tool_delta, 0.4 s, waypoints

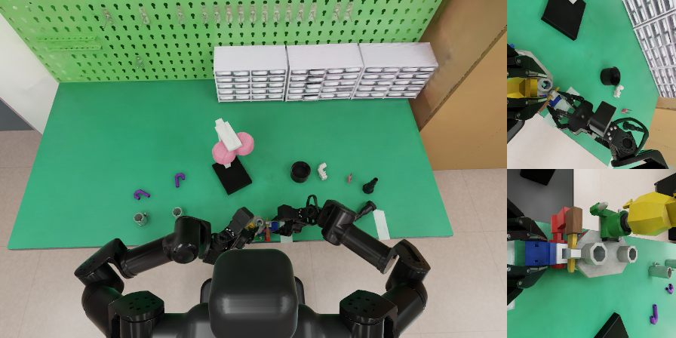R 83 1223 352, -68 74 -1, -2 0 100, 32. L -8 1069 312, 51 69 52, 72 0 -70, 25. Camera 1248, 0 89 45, 100 0 0

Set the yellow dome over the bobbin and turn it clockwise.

R500500500500500500486 L502499501501500501486
